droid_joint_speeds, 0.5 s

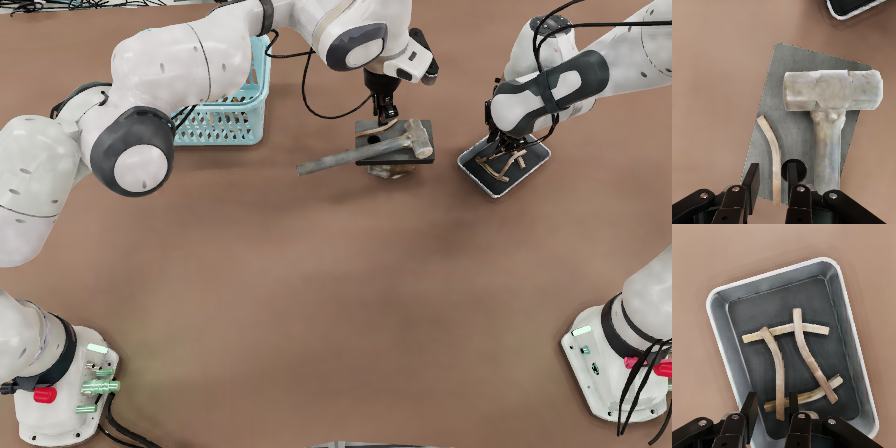R joints 19 9 0 -144 0 154 89, 446 -376 65, 1 0 -100, -93 -36 -1, 29. L joints -42 58 -23 -53 19 109 17, 473 -109 149, 1 -5 -100, -97 -22 0, 28. Camera -245 9 1071, 45 -1 -89, -4 -100 -1

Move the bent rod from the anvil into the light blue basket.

[0.00, 0.11, 0.00, 0.01, 0.00, 0.10, -0.01, 0.68, 0.00, 0.04, 0.02, -0.04, 0.01, 0.08, -0.01, 0.69]
